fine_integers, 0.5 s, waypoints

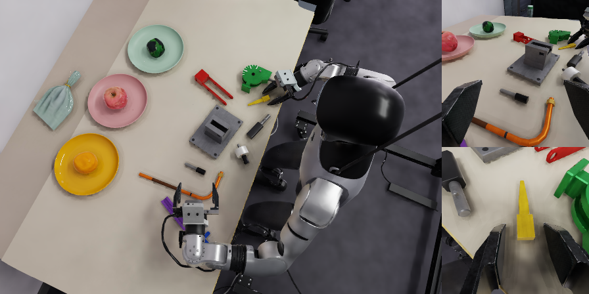R 201 -186 9, 61 59 -53, 70 -72 1, 39. L 272 189 121, 40 -90 -20, -92 -40 -1, 82. Camera 153 304 972, 12 -27 -96, -91 -40 0
20136,-18557,883,-22858,-9373,-12795,3861,27229,18908,12103,16788,-11057,13829,8180

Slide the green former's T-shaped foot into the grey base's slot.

18268,-20498,5040,-23065,-10009,-12386,4018,27231,18911,12114,16787,-11057,13833,8180
